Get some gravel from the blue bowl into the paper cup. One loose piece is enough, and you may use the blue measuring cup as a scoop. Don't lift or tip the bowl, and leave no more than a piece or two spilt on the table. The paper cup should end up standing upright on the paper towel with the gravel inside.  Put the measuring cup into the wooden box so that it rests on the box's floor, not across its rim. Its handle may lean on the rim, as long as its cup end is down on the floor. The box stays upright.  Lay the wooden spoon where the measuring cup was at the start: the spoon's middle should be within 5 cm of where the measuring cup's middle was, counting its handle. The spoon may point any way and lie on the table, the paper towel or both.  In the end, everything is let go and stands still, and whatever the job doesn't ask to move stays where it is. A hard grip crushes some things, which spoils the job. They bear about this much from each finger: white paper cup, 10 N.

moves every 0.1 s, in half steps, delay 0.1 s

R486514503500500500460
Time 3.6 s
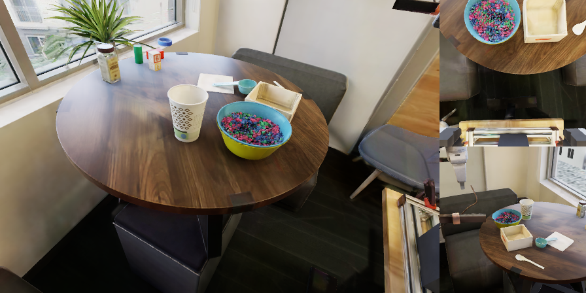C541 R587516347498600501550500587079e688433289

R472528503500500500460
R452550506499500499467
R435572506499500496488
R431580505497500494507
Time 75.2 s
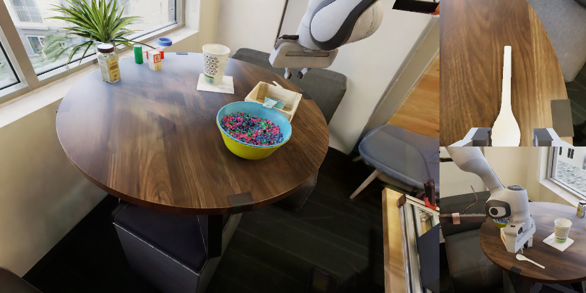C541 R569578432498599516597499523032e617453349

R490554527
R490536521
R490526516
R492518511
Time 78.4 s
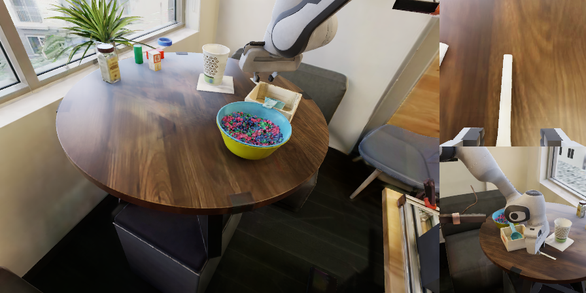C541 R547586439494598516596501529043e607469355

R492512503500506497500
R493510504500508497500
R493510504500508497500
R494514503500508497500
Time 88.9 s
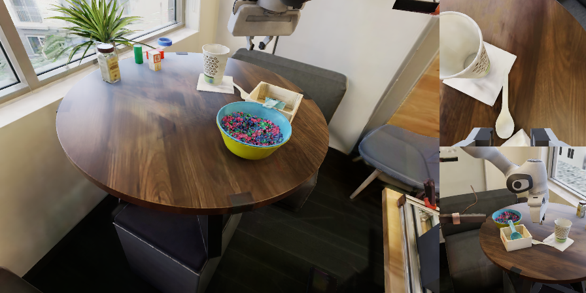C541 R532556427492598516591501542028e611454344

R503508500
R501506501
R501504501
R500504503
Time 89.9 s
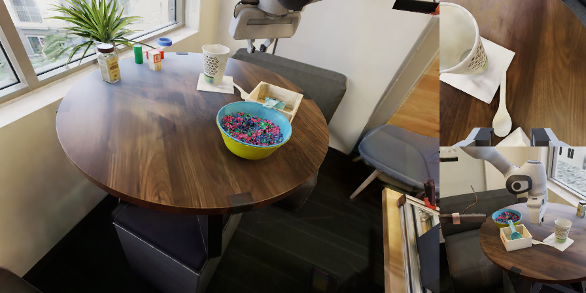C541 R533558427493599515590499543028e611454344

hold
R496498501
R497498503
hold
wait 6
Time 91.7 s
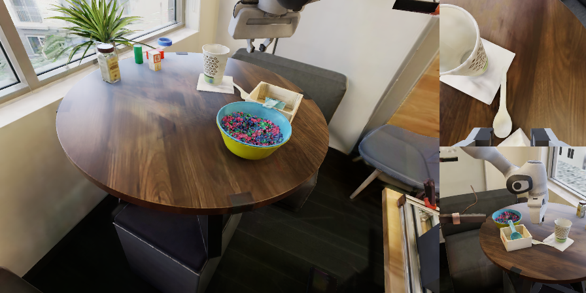C541 R533558427493599515590499543028e611454344

done
